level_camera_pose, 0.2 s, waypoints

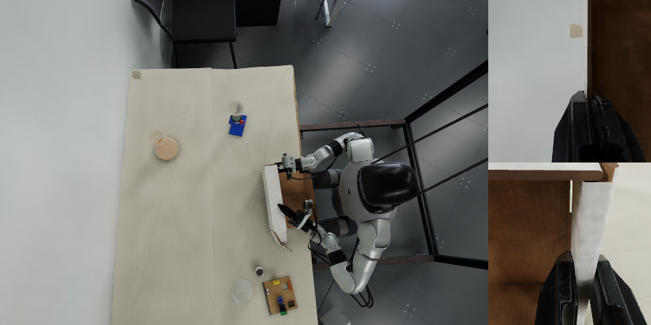R 107 1079 251, -96 26 -10, -11 0 99, 9. L 136 1015 92, -81 -1 59, -1 100 0, 2. Camera 1143, 0 97 25, 100 0 0
R527770313404526490489500599009 L534754273419499559499600500002

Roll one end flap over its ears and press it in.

R527770313404526490490500599000 L534754273419499559499600500000
